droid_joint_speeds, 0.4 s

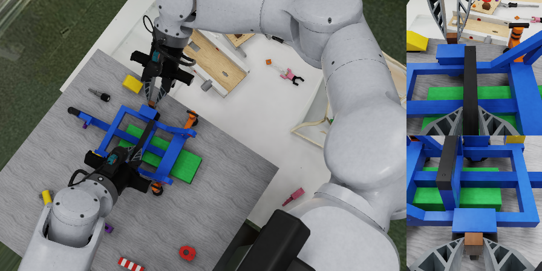R joints -44 -43 23 -59 24 -16 73, 402 -185 197, -11 70 -70, 99 15 0, 13. L joints 25 -52 13 -97 -54 19 -14, 359 -67 217, 11 -70 -70, -99 -15 0, 12. Camera 124 22 1240, 13 -19 -97, -83 -56 0

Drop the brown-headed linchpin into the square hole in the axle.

[0.04, 0.00, -0.10, 0.03, 0.05, -0.03, -0.04, 1.00, 0.00, 0.00, 0.00, 0.00, 0.00, 0.00, 0.00, 1.00]
